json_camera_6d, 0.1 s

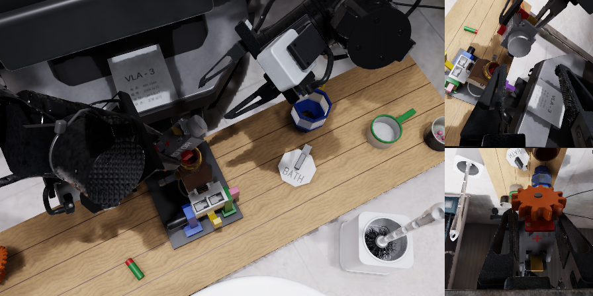R -72 2 528, 50 12 86, -45 -81 38, 29. L -1 -62 503, -78 54 31, -61 -75 -23, 44. Camera 912, 0 -35 -94
{"right": {"position": [-0.072, 0.002, 0.528], "rotation": [-0.738, 0.575, 0.353, -0.450, -0.809, 0.379], "gripper": 0.029}, "left": {"position": [-0.001, -0.062, 0.503], "rotation": [-0.104, 0.369, -0.924, -0.613, -0.755, -0.232], "gripper": 0.044}}

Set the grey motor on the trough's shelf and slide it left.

{"right": {"position": [-0.068, 0.000, 0.523], "rotation": [-0.773, 0.595, 0.218, -0.482, -0.775, 0.408], "gripper": 0.000}, "left": {"position": [-0.004, -0.062, 0.495], "rotation": [0.030, 0.576, -0.817, -0.652, -0.609, -0.453], "gripper": 0.044}}
